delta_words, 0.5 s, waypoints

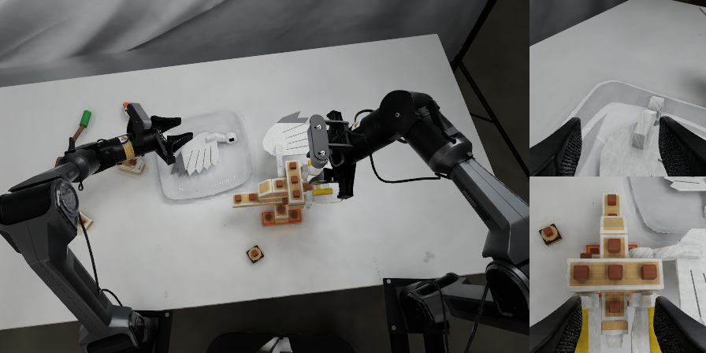R 64 622 287, -54 84 1, -5 -4 100, 49. L -246 742 455, 77 36 52, 58 -7 -81, 51. Camera 840, -5 92 40, 100 6 0

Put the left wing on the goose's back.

R right 0 tipaway 0 open 1 L right 10 down 22 near 14 tipnear 1 cw 9 close 1
